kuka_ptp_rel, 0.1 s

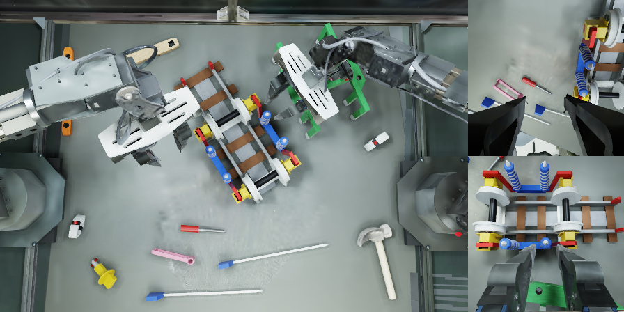R joints -41 7 18 34 57 91, 183 -84 124, -25 44 -86, 85 52 2, 28. L joints 23 2 3 -15 86 -100, 80 108 211, -24 -8 -97, 53 -85 -6, 36. Camera -4 0 845, 13 -1 -99, 1 -100 1

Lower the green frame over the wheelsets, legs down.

R: PTP_REL {A1 -1.90, A2 -1.79, A3 0.77, A4 0.14, A5 1.02, A6 -1.06}
R: GRIP(29.0)
L: PTP_REL {A1 -0.09, A2 -0.07, A3 0.03, A4 0.00, A5 -0.04, A6 -0.10}
L: GRIP(36.4)
